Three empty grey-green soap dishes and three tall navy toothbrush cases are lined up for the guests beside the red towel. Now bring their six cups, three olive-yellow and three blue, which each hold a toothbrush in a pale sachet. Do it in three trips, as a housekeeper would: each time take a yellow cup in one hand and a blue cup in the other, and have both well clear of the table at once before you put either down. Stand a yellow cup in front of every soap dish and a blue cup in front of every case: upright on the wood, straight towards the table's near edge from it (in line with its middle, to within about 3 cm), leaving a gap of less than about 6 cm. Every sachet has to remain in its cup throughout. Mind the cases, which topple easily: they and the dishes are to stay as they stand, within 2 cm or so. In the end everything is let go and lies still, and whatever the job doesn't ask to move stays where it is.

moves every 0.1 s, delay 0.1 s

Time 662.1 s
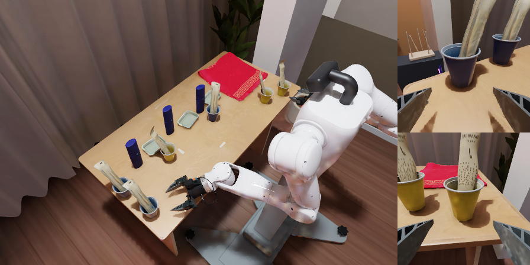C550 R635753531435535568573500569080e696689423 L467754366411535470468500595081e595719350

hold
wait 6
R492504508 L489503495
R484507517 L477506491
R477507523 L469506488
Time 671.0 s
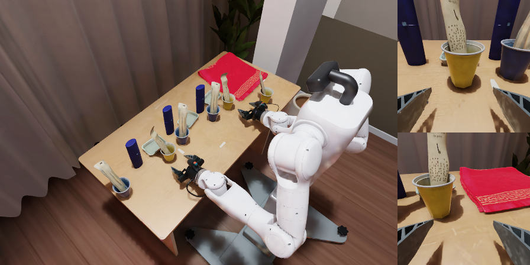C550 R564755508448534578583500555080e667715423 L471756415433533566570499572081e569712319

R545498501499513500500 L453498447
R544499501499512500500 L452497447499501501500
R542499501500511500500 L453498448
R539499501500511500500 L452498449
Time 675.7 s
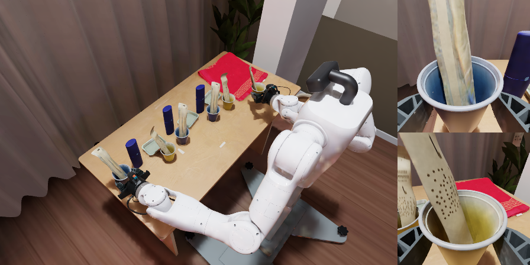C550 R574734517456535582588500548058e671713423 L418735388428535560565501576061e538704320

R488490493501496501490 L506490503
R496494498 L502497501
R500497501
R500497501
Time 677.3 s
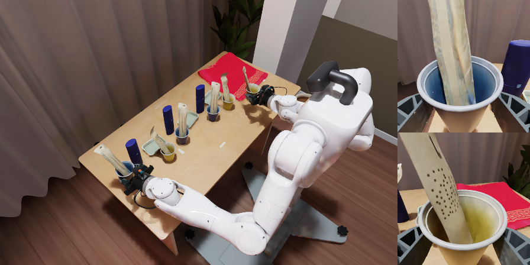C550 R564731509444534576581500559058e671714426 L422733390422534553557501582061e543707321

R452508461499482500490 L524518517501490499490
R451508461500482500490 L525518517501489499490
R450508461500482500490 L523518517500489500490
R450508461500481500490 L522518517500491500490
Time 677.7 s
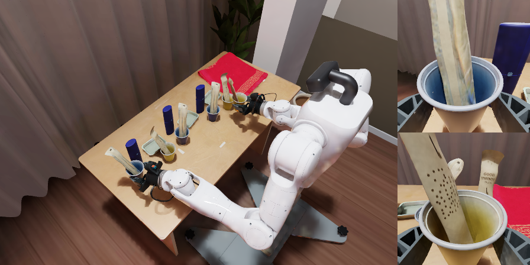C550 R544734493427534559563500578058e667716432 L430740394414534539541501591061e552715327

R448509463500482500490 L517517517501493500490
R448510466500484499490 L514516516502494500490
R446512470500487500490 L509515514501495500490
R446514473500490500490 L507515513500497499490
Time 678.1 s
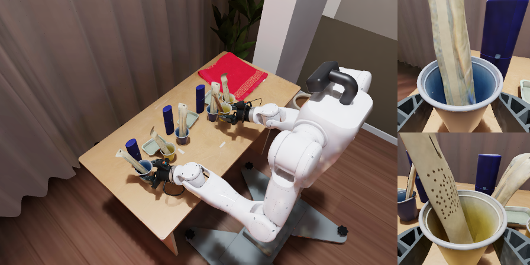C550 R524738478415534540542500591058e657720439 L437747399410534529531501595061e558719334

R451518481500494500490 L503512510
R455519489 L502511507501499500490
R465521496 L501510504
R473521500 L501510504
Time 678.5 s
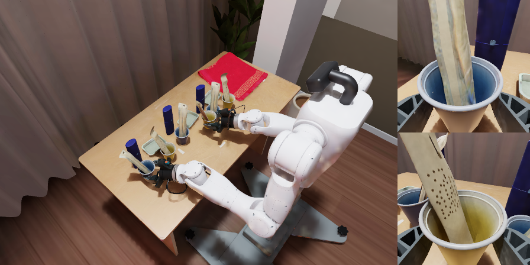C550 R506745472412534534536499593058e642723440 L438752402410535526528500596061e559721338

R483520501499501500490 L500507503
R489518500 L501506504
R494515499 L500505503
R497512499 L500504503
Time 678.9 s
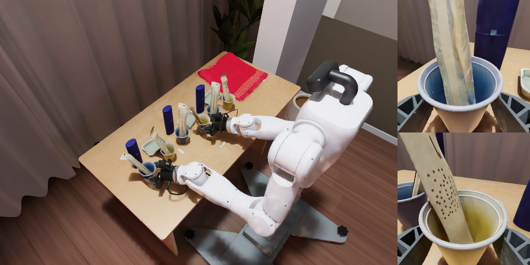C550 R499753473412534535537500593058e635724440 L438756402410535526528500596061e559721339

R498509498 L500503503
R499508498 L500502503
R499505497 L501501503
R499502497 L501501503
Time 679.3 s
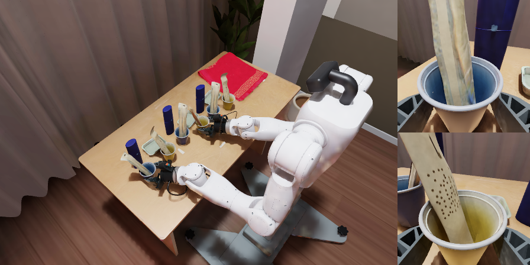C550 R499756474413534535537500593058e634724440 L438757402410535526528500596061e559721339

R499502497 L501501503
R500502498 L501501502
R500502498 L501501502
R500502498 L501501502
R500502498
R500502498
R500502498
R500502498
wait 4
R500501499500500500524 L500500500500500500521
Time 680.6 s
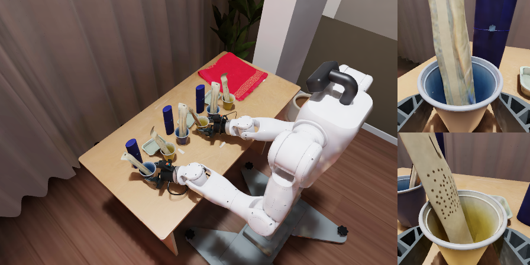C550 R499756473412534535537500593058e633724440 L438757403410534526528500596061e559721340

R500501499500500500524 L500500500500500500521
R500499501500500500516 L499499500500500501514
R500497502 L499498499
R500496503 L499498499
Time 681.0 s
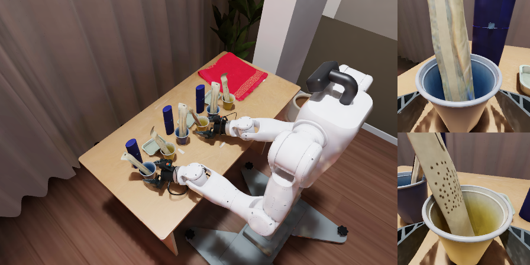C550 R499757472413535534536500593080e633724440 L438758403410534527528500596081e559721340

R500498503 L499498499
R500499502 L499498499
R512499497 L507498497
R525498492501499500500 L515498494
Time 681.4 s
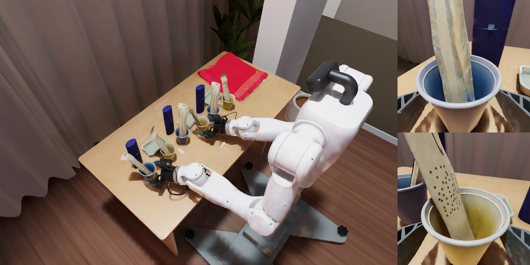C550 R499756472412534534536500593080e635723440 L439757403410534527529500596081e560721339

R540500490500493499500 L527499491
R548499490500487499500 L533498489
R546494497501492499500 L536495489
R538489500 L536491488
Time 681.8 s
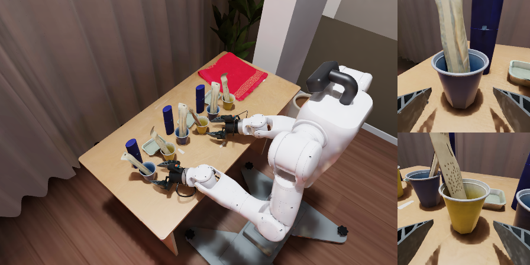C550 R514754469409534524526500597080e650722442 L449755400410533527529500596081e568720334

R525488493500502500500 L532490489
R517490489500506500500 L527491490
R509494483499508500500 L521492492
R504495479499509500500 L517493494
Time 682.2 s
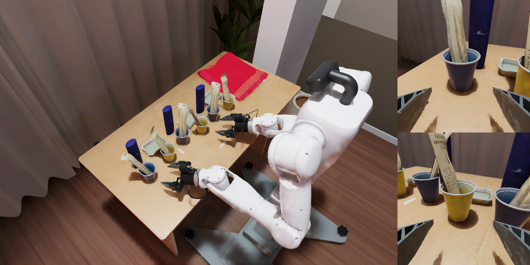C550 R524750467411534530531499595080e660719440 L461751397410533527529500596081e578717328

R501498485499505500500 L509497496
R499499492 L503500498
hold
hold
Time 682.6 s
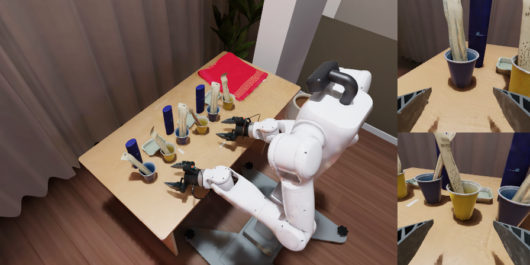C550 R524749463413534535537500593080e660720434 L464750396410534527529500596081e581716326

hold
hold
hold
hold
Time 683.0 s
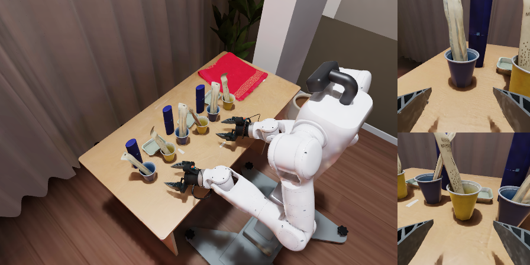C550 R524749463413534535537500593080e660720434 L464750395410534527528500596081e581716326

hold
hold
hold
hold
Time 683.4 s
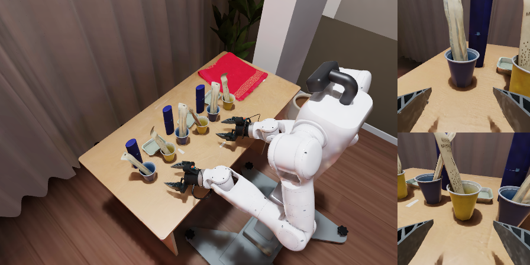C550 R524749463413534535537500593080e660720434 L464750395410534527528500596081e581716326

hold
hold
hold
hold
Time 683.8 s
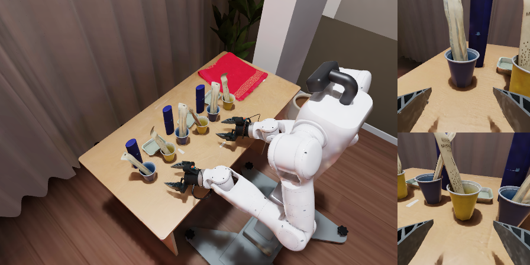C550 R524749463413534535537500593080e660720434 L464750395410534527528500596081e581716326

done
